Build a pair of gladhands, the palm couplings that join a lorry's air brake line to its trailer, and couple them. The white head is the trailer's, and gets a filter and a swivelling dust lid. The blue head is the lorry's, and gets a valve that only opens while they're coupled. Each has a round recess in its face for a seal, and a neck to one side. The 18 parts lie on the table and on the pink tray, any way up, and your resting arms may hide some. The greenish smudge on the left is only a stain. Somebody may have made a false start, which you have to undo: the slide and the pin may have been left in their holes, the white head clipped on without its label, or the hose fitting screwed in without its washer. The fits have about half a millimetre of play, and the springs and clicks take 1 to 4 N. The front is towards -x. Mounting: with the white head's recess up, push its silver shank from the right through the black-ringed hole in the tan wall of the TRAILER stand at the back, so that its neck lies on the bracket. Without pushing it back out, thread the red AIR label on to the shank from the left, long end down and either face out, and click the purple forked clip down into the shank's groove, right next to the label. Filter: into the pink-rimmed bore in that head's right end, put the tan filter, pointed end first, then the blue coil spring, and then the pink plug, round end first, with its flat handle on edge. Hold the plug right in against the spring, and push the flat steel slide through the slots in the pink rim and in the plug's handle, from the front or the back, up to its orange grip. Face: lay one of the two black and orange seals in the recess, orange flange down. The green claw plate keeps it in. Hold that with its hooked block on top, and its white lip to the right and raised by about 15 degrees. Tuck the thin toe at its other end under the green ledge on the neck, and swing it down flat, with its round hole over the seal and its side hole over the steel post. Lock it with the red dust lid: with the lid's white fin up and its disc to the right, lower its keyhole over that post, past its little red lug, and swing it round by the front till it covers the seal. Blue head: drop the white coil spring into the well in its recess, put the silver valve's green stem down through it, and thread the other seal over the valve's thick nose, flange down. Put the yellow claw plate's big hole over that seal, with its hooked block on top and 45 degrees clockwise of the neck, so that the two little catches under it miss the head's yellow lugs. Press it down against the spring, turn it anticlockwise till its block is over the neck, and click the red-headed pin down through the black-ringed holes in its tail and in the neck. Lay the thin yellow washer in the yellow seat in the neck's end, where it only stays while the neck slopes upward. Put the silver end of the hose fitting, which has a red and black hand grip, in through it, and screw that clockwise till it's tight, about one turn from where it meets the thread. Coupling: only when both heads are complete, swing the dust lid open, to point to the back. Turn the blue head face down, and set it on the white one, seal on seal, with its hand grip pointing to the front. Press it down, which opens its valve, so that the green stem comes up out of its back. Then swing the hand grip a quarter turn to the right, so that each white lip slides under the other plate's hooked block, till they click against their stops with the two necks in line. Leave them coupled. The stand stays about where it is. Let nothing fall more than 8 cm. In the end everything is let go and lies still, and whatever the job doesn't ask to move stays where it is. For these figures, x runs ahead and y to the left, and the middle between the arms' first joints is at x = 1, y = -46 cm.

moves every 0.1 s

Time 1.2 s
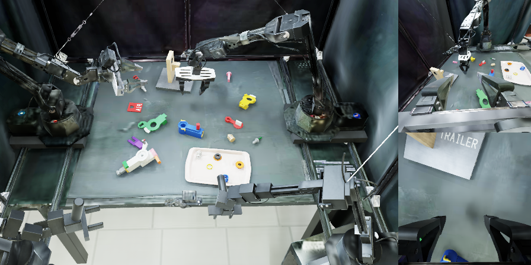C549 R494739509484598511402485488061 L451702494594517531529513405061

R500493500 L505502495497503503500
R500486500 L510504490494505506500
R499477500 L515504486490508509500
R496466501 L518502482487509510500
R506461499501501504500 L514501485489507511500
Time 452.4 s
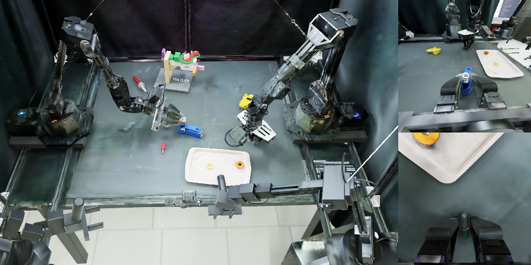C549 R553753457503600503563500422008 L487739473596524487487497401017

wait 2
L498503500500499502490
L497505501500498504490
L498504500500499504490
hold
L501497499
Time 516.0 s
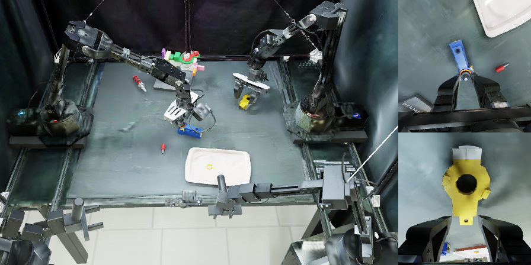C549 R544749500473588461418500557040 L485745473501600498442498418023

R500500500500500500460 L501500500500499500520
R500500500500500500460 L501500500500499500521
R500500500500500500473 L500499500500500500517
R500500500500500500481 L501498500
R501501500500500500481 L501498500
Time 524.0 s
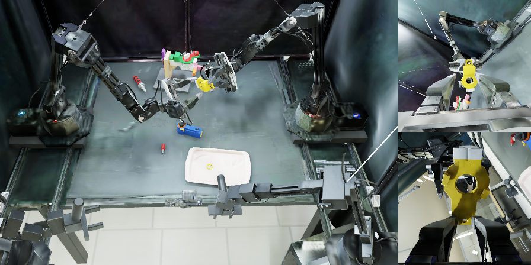C549 R511704480439494421463414534019 L500705481589484543533587464049

R498494503501501503490 L502501501
R498494502501501503490 L502501502
R498494502501501503490 L502501501
R499494503501501503490 L502501501
R499494502501500503490
R499494502501500503490
R499494502501500503490
R499494502502500503490
R499494502502500503490
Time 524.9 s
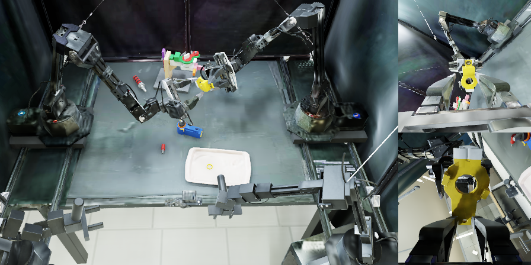C549 R511704480439494421463414534019 L501705481589484543533587464050

R499494502501500503490
R499496501501500502490 L505503499499500497500
R499498500500500501490 L509506499498500496500
R499499501 L509506499497500496500
L508503502498500497500
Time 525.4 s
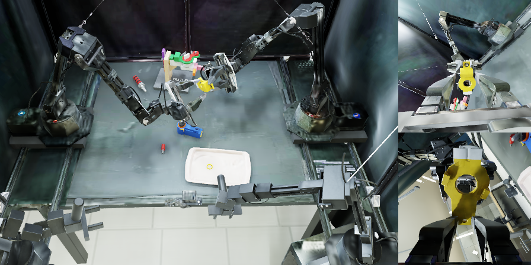C549 R511705480439495421462414535019 L503707481588482543536586463050

R499498501 L508499503
R499497500 L507498504
R500497501 L506498504
R500497501 L507498503
R499496501 L507498503
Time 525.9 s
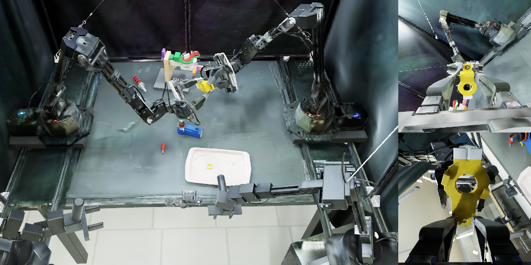C549 R511705480439495421462414535019 L506706482588480543537585463050

R499496501 L505500503
R499496501 L502500501
R500497501
R500497501
R499496501
R499496501
R499496501
R500497501
R500497501
R500497501
R500497501
R499497501
R499497500
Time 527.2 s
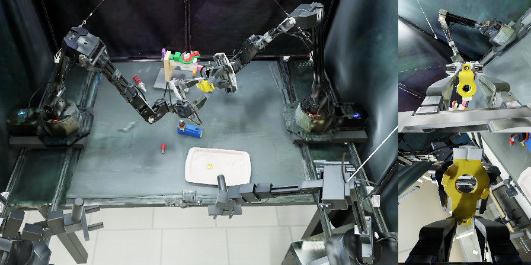C549 R511705480439494421463414535019 L507706483588481543537585463050

R500498501
R500498501
R500498501
R500498500
R500498500
R500498500
R500498500
R499498501
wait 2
R500498501 L500500500500500500460
R500498501 L500499500500500500460
L500499500500500500463
L500500500500500500467
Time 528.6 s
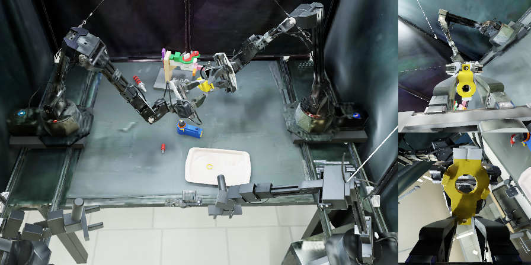C549 R511704480439494421463414535019 L507707483588481543537585463034

L500500500500500500467
L500500500500500500467
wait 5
R500499499500500500514
R500499500500500500514
R500499500500500500511
hold
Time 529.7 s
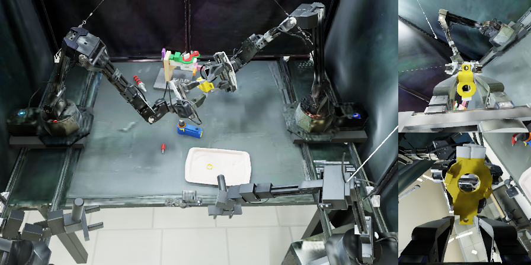C549 R511704480440494421464413534031 L507706483588481543537585463034

hold
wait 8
R505502507 L498499504497502505490
R510502514 L496498508494504509490
R514503520 L494500510491507513490
R515503523 L493505509490508516490
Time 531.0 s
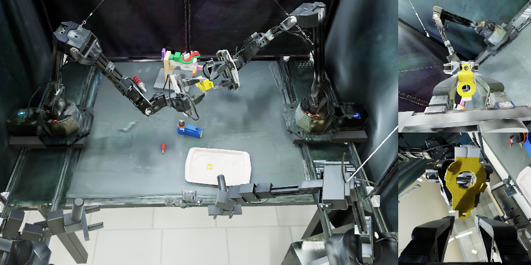C549 R514704484440494421463413534031 L507706484592494539525585454034

R510503515 L493510504490509518490
R505502507 L493513500490510519490
R502502503 L492515496491511519490
R501502502 L491516494491511519490
R500502502 L490518492492510519490
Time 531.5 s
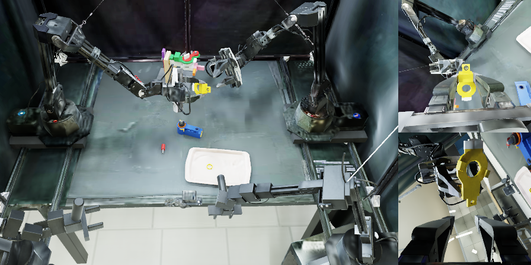C549 R516704486440494421463413534031 L505710483595521524497580440034

R500502502 L489519491492510520490
R500501502 L489520489493510520490
R500501502 L489519488493510520490
R500501502 L491516487494510519490
R501502501 L492514486494510519490
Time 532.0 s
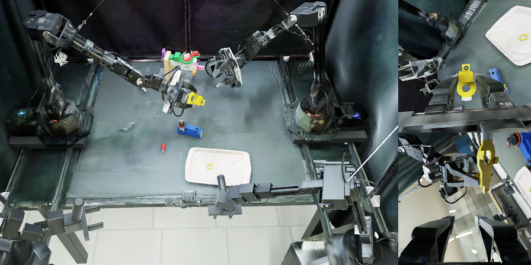C549 R516704486440494421463413534031 L499719476585553503462565435034

R501502501 L492513486495511519490
R500501502 L492511486495511519490
L491511487496510520490
L491511488497510520490
R500501501 L491512488498510520490
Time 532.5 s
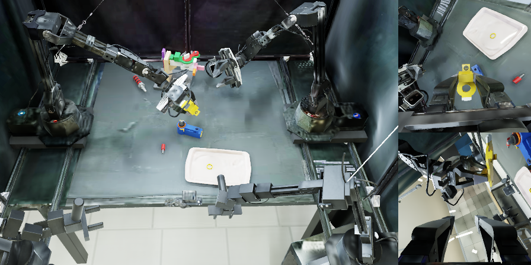C549 R516704486440494421463414534031 L495723469565575487435546439034

R500501501 L492514490498510521490
R500501501 L492513491498509522490
L492513492498509522490
L492512493499509522490
L492512494499508522490
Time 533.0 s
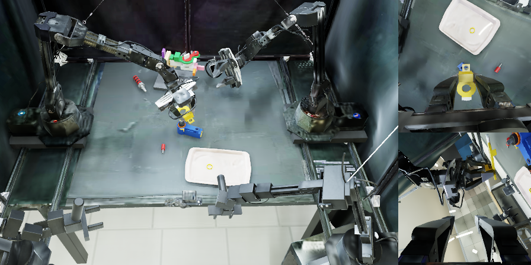C549 R516704486440494421463414534031 L491726465539590478417523449034

L495513494500508521490
L497515495500507518490
L498514495500506515490
L499513495500504509490
L500512496500503505490
